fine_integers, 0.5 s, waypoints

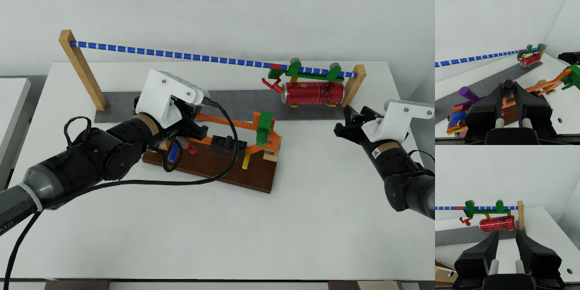R 401 -290 142, 94 7 -35, 1 -98 -18, 31. L 369 54 214, 75 -46 -47, -51 -86 2, 18. Camera -4 -7 705, 50 2 -87, 1 -100 -1
40079,-28951,14161,-24546,1369,-16999,3127,36897,5424,21406,23832,-6415,14161,1815

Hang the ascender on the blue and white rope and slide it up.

40080,-28976,14177,-24538,1358,-16983,3042,36946,5527,20840,24030,-6723,14048,0
